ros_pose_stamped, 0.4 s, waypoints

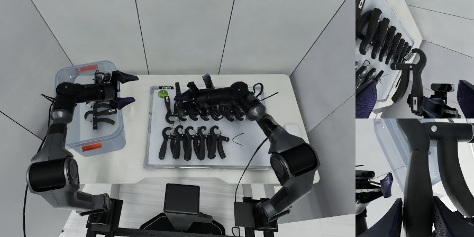R 346 17 284, 14 89 -44, -33 -38 -86, 30. L 380 191 314, 45 -78 -44, 43 -24 87, 84. Camera -89 6 961, 47 2 -88, 3 -100 -1
right_pose: {position: {x: 0.3464, y: 0.0170, z: 0.2838}, orientation: {x: -0.831, y: 0.177, z: 0.030, w: 0.526}}
right_gripper: {position: 0.0302}
left_pose: {position: {x: 0.3796, y: 0.1912, z: 0.3136}, orientation: {x: 0.784, y: 0.322, z: 0.069, w: 0.526}}
left_gripper: {position: 0.0841}

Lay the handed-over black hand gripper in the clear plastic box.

right_pose: {position: {x: 0.3696, y: 0.0487, z: 0.3339}, orientation: {x: -0.751, y: 0.133, z: 0.047, w: 0.645}}
right_gripper: {position: 0.0000}
left_pose: {position: {x: 0.3769, y: 0.1505, z: 0.3219}, orientation: {x: 0.729, y: 0.273, z: 0.073, w: 0.624}}
left_gripper: {position: 0.0844}
